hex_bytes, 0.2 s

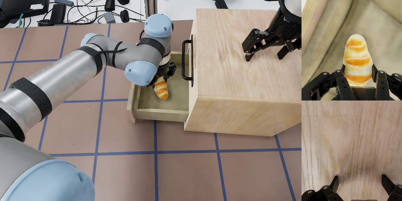R 299 463 343, 0 100 0, 100 0 3, 88. L 2 700 404, 0 100 0, 90 0 44, 53. Camera 793, -4 91 42, 100 5 0

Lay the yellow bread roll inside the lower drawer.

8008008008008008000107FC7FE826800800800D91
